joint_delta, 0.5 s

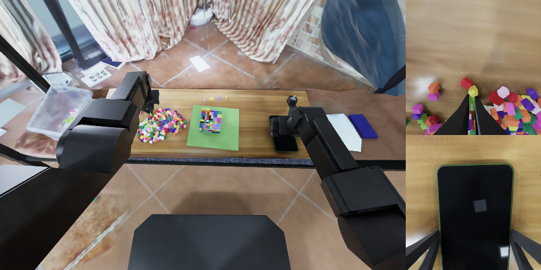R joints -18 18 14 -70 -22 -7 70, 574 -283 14, 26 0 -97, -1 -100 -1, 86. L joints 45 -5 -6 28 9 5 -72, 669 245 14, 0 1 -100, 12 -99 -1, 6. Torso joints 172. Base. Camera 217 25 612, 50 0 -87, 1 -100 0

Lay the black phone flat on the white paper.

R499513517478484482524495 L494500500561500508445498 B500500500
